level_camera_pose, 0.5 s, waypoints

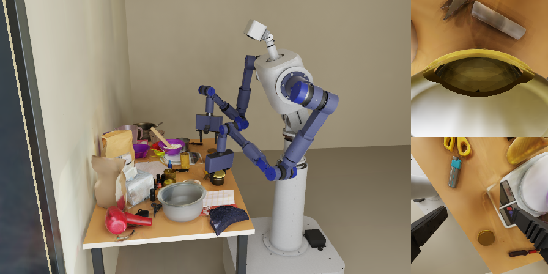R 16 768 2039, -4 99 -12, -93 1 37, 81. L 62 875 1770, -8 99 12, 83 0 56, 64. Camera 902, 0 34 94, 100 0 0
R504692760496599488407501537081 L515719693492599512583500556064

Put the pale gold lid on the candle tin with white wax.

R504692760496599487407501536082 L515721693493599511583500556062
